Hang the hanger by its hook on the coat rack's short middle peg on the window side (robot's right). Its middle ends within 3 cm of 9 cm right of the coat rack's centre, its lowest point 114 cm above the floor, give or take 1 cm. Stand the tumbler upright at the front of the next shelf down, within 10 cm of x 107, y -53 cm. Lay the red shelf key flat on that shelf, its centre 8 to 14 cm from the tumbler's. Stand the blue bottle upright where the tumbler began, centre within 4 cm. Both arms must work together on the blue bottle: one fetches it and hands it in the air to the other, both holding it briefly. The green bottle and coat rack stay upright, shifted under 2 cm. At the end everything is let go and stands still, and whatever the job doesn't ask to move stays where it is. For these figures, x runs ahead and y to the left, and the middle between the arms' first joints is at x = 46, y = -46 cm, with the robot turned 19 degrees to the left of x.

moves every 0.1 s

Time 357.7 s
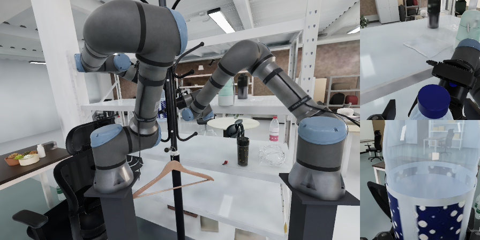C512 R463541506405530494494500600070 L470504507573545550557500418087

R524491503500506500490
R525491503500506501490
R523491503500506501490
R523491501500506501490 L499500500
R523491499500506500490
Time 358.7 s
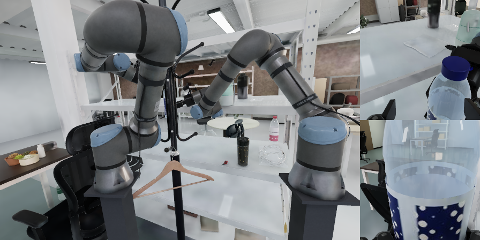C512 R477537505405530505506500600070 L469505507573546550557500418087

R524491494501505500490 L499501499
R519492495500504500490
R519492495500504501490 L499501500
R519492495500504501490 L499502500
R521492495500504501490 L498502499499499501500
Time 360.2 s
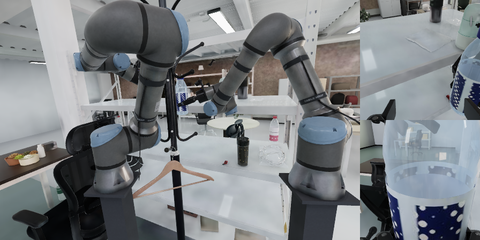C512 R495531500406530518519500598070 L467506506571549550558500419087

R524491496500505501490 L498502498
R524491496500505501490 L498502499499500501500
R524491496500505500490 L498502499
R524491496500505500490 L498502499499499502500
R519493497501504500490 L498501499
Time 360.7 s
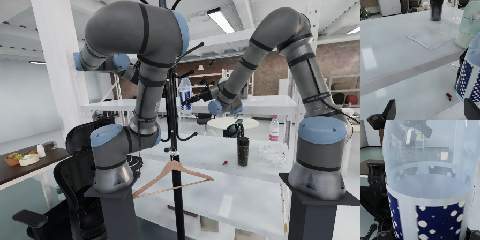C512 R502529498407530523524501597070 L467507506570550550558500419087

R520493496501505500490 L498502499
R520493496501505500490 L498502499
R522492496500505500490 L498502499500499501500
R523491496500505500490 L497503498
R524491496500505500490 L497503498499499502500
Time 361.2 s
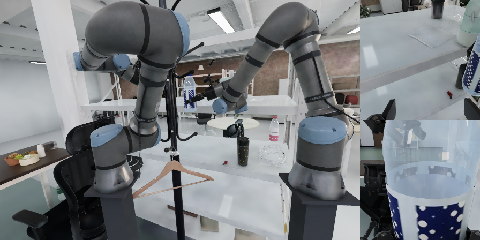C512 R509527497409530528529500596070 L466507506569552550559500419087

R524491496500505500490 L497503498
R524492496500505500490 L498503498
R524492496500505500490 L498503498
R520493496500504501490 L498502499499499501500
R520493496500505501490 L498502499
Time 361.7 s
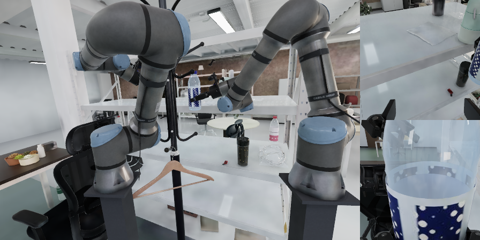C512 R515525496410530532534500594070 L465508505568553550560500420087

R520493496501505501490 L498502499
R522493496501505500490 L498502499499499502500
R523492496501505500490 L497502499
R524492496500505500490 L497503498
R524492496500505500490 L497502498499499502500
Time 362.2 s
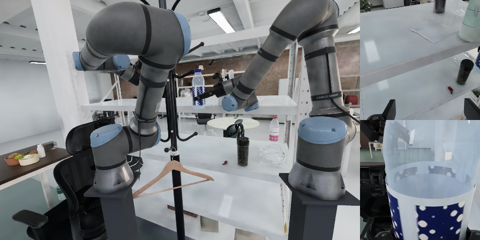C512 R522523495412530537538500592070 L464509505567555550560500420087

R524492496500506500490 L497502498
R525492496500506500490 L497503498
R520494497500505500490 L498502499
R520494497500504500490 L498502499499499501500
R520494497500504500490 L498502499
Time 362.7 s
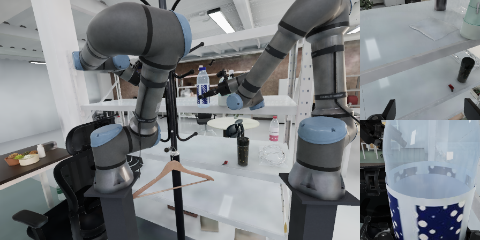C512 R528522494414530541543500590070 L463510505566556550561500421087

R522494497500505500490 L498502499499499502500
R523493496500505500490 L498502499
R524493496500505500490 L497503498
R525493496500505500490 L497503498499499502500
R525493496500505500490 L497503498
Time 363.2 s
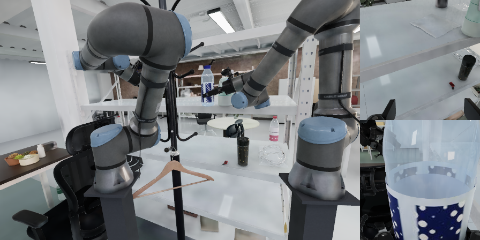C512 R535520492416530545547500588070 L462511504564558550561500421087

R525493496500506500490 L497503498
R519495497500505500490 L498502499
R519495498500505500490 L499502499
R520495498500504500490
R522494498500505500490
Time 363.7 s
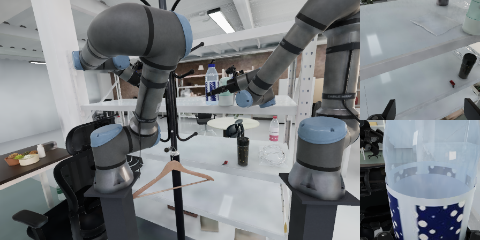C512 R541518492418530549552500586070 L461511504564559550562500421087

R524494498500505500490
R525494498500505500490
R525494498500505500490
R525494498500506500490
R524494498500506500490
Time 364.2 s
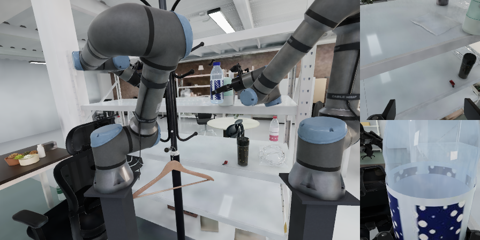C512 R547517491421530553556500583070 L461511504564559550562500421087

R525494498500506500490
R525494499500506500490
R525494499500505500490
R525494499500505500490
R525494500500505500490
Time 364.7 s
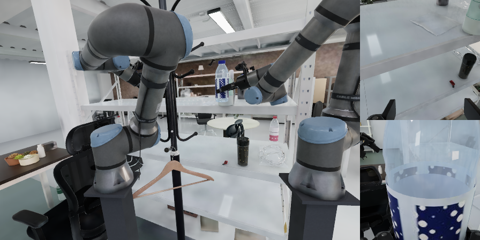C512 R555515491424530558561500579070 L461511504564558550562500421087

R526494500500506500490
R526494500500506500490
R524495500500505500490
R524495500500505500490
R524496501500505500490
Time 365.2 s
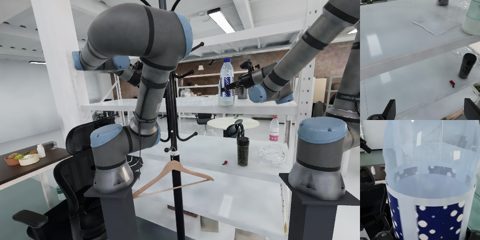C512 R563513491428530562565500576070 L461511504564558550562500421087

R524496502501506500490
R525496502501506500490
R525496503501506500490
R525495503500506500490
R525495503500506500490
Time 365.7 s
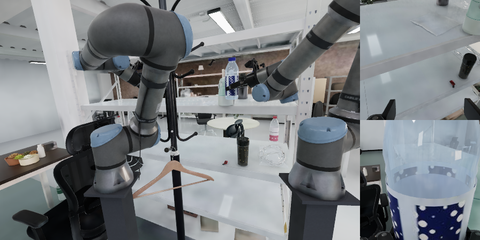C512 R570512492431530567570500572070 L461511504564558550562500421087

R522496502500505500490
R522497503500505500490
R522497504500505500490
R523497505500505500490
R524497505500506500490
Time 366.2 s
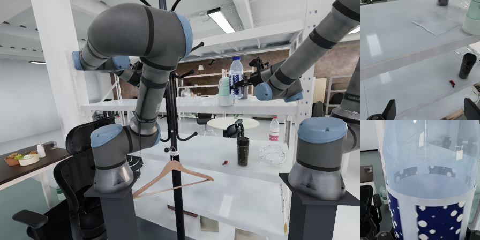C512 R576512493435530570573500568070 L461511504564558550562500421087

R524497506500506500490
R525496506500506500490
R524497506500506500490
R523497507500506500490
R523498508500506500490
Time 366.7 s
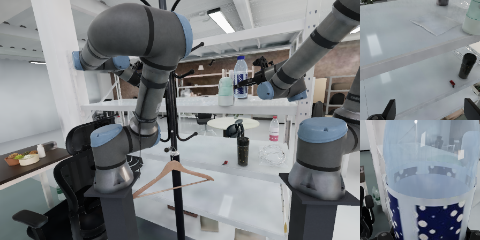C512 R583511495440530574577500563070 L461511504564559550562500421087

R523498509500506500490
R524499510500506500490
R524500510500506500490
R523500510500507500490
R522501511501507500490
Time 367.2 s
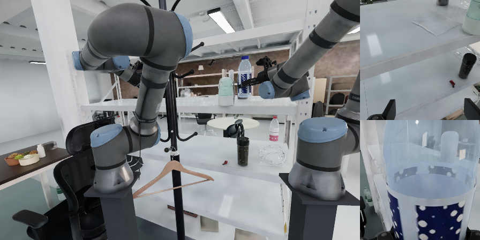C512 R590511497444530577581500559070 L461511504564559550562500421087

R521502513501507500490
R520504515501507500490
R520505516500507501490
R520505516500507501490
R515504512500506500490
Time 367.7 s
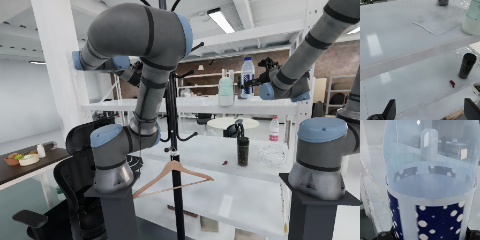C512 R596512502450530581585500552070 L461511504564559550562500421087

R512506513500505500490
R509508515500505500490
R507510516500505500490
R506510517500505500490
R505510516500505500490
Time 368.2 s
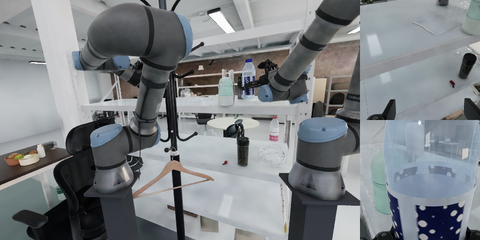C512 R599515506454530584588500548070 L461511504564559550562500421087

R504509515500505500490
R503508512501504500490
R503508510501503500490
R503508508501503500490
R503509507
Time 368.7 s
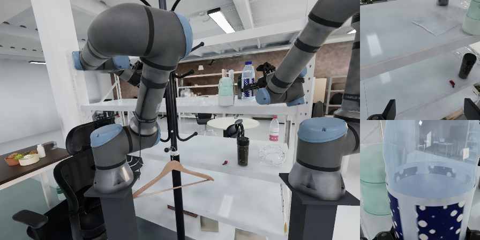C512 R600518510458529586590500544070 L461511504564559550562500421087

R503509506
R502509505500502500490
R502508504
R502508504
R502507504500502500490
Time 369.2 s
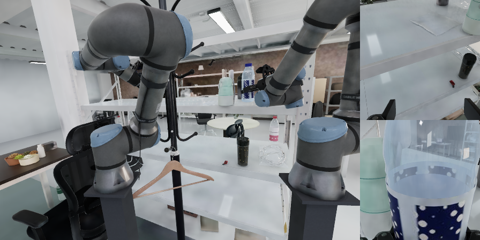C512 R601520511459529587591500543070 L461511504564559550562500421087

R502506503
R502506503
R502505502
R501505502
R501504502
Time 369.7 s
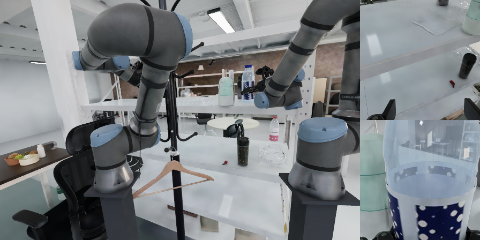C512 R601522512460529587591500542070 L461511504564559550562500421087

R501504502500501500490
R502504502
R502504502
R502504502
R501504502500501500490
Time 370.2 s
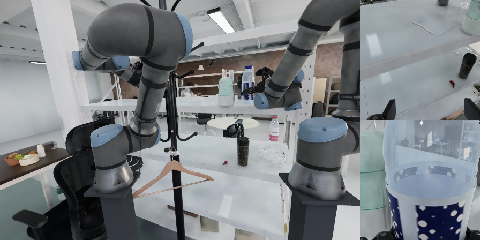C512 R601523513461529587591500541070 L461511504564559550562500421087

R501504501
R502503501
R501503501
R501503501500501500490
R501502501
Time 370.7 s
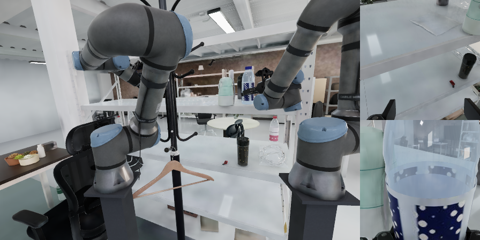C512 R602524513462529588592500540070 L461511504564559550562500421087

hold
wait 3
R500501500
R500502500
R500503500
R500503500
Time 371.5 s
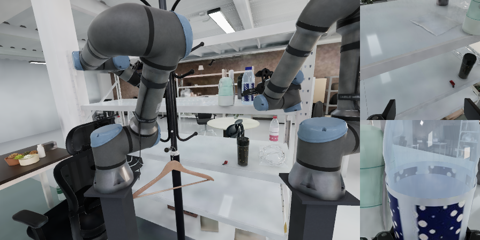C512 R602525513462529588592500540070 L461511504564559550562500421087

R500502500500500500517
R500502500500500500517
R500501500500500500517
R500501500500500500517
R500501500500500500514
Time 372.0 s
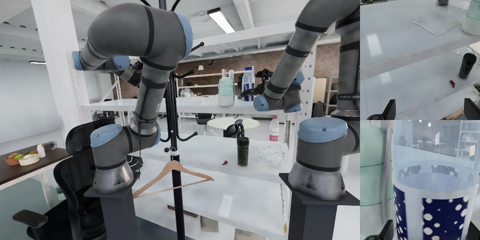C512 R602525513462529588592500539087 L461511504564559550562500421087

hold
hold
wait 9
R507488482494500498500
R515477464489500496500
R515476459487501497500
